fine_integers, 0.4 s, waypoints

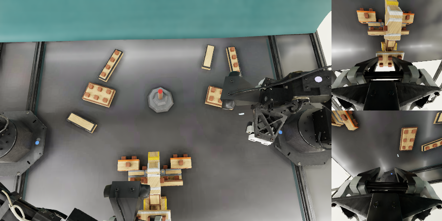R 20 -254 149, -1 -1 -100, 95 -32 -1, 51. L -221 44 120, 17 -15 -97, 0 -99 15, 45. Camera -120 -7 704, 29 -2 -96, -3 -100 1
2044,-25421,14942,-25542,-18267,233,5051,-22080,4397,12035,29821,231,2560,4502

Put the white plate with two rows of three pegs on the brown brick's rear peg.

2034,-25423,14940,-25545,-18271,239,5028,-21798,4197,11058,29822,300,2568,0
